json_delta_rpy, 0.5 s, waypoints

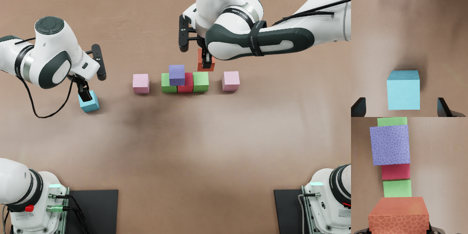R 443 -81 178, 1 -2 -100, 100 -3 1, 57. L 351 355 133, -2 4 -100, -97 -26 1, 89. Camera -98 24 1029, 35 1 -94, -1 -100 -1

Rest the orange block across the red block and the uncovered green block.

{"right": {"position": {"x": -8.3, "y": 28.0, "z": -3.1}, "rotation": {"roll": 0.9, "pitch": 0.4, "yaw": 1.3}, "grip": 0.19}, "left": {"position": {"x": -2.1, "y": 17.6, "z": 5.3}, "rotation": {"roll": -2.0, "pitch": -1.0, "yaw": 1.7}}}
